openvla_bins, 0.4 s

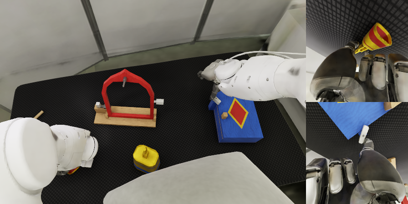R 241 -64 814, 25 41 88, 22 86 -46, 92, tips -58 -43 201, -57 -149 201, -20 -77 99, -1 -80 93, 17 -86 82. L -353 216 758, -8 34 94, -83 51 -25, 36, tips -46 75 198, -46 121 199, -21 76 101, -1 78 95, 16 83 83. Camera 780, 0 -47 -88

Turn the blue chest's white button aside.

132 119 132 128 128 128 253 128 128 128 128 128 128 128 128 128 128 128 128 128 128 128 127 128 127 129 127 127 98 128 128 128 128 128 128 128 128 128 128 128 128 128 128 128
